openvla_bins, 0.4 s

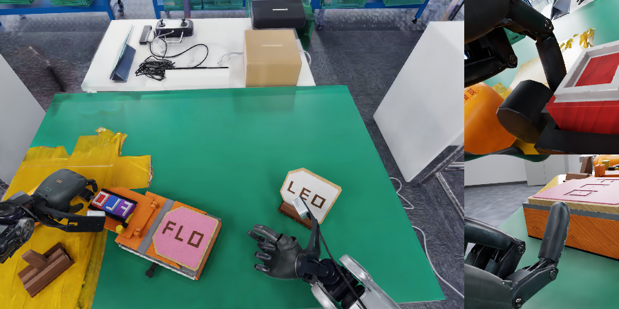R 51 185 643, -91 -40 -6, -26 47 84, 30, tips 76 129 62, 55 130 143, 33 95 74, 11 104 76, -11 113 68. L -401 120 747, 4 34 94, -60 76 -25, 41, tips 51 -124 96, 3 -141 151, -10 -96 73, -31 -98 75, -50 -97 68. Camera 734, 1 -59 -81

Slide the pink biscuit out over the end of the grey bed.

128 128 128 128 128 128 81 128 128 128 128 128 128 128 128 128 128 128 128 128 128 128 127 127 128 130 128 128 126 128 128 128 128 128 128 128 128 128 128 128 128 128 128 128
